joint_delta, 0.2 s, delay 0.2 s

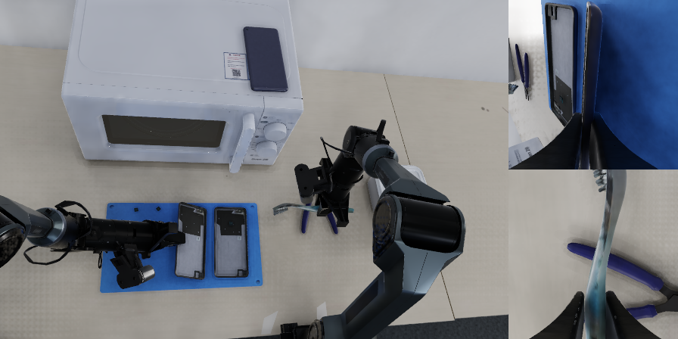R joints -11 107 -62 1 61 -102, 277 -358 64, -21 3 -98, 98 -1 -21, 14. L joints -38 121 -40 55 -49 81, 221 -43 42, 8 -84 -54, 4 55 -84, 6. Camera -5 -10 867, 41 -22 -88, -8 -98 21

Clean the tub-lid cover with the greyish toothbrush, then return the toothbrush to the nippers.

R485555495483469486486 L500500500500500500494
